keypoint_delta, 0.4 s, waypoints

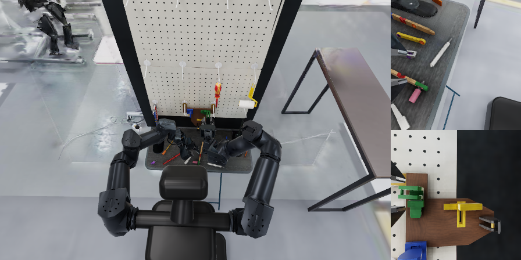R 78 1003 741, 4 25 97, -100 1 4, 31. L 4 1208 635, 50 86 -7, -85 47 -25, 31. Camera 1369, 0 83 55, 100 -1 0

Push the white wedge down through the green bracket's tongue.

R500500500495500500504500499 L520500473455511531456530493
